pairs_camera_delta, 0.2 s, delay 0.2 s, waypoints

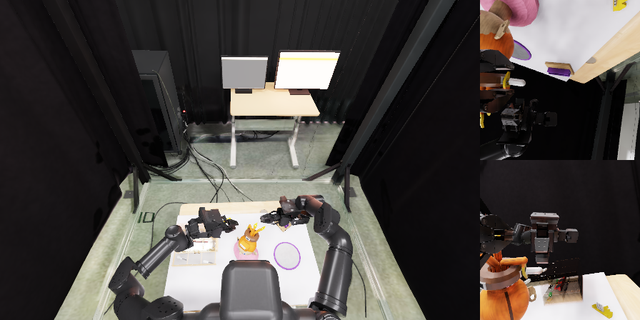R 118 305 1061, -99 11 -11, 3 82 57, 0. L -29 346 1086, 88 7 47, 30 -85 -43, 26. Camera 1211, 2 -68 -73

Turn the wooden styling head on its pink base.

R: position x=+0 y=+0 z=+0 rotation rx=+0.1 ry=-0.1 rz=+0.2 | L: position x=-3 y=-4 z=+1 rotation rx=+0.1 ry=-0.6 rz=-0.6
